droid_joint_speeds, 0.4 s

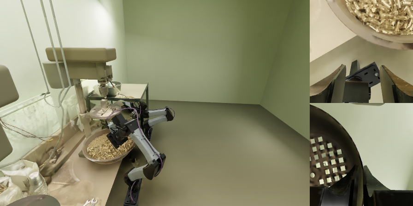R joints 9 21 13 40 -23 -97, 220 -254 382, 71 50 50, -58 2 81, 6. L joints -32 45 83 -84 -1 -5, 111 250 311, 59 -36 -72, -47 -88 5, 43. Camera -208 964 926, 10 -91 -39, -99 -10 0

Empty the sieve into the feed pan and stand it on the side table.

[-0.03, -0.01, 0.01, -0.01, -0.01, 0.02, 1.00, 0.00, 0.00, 0.00, 0.00, 0.00, 0.00, 0.49]
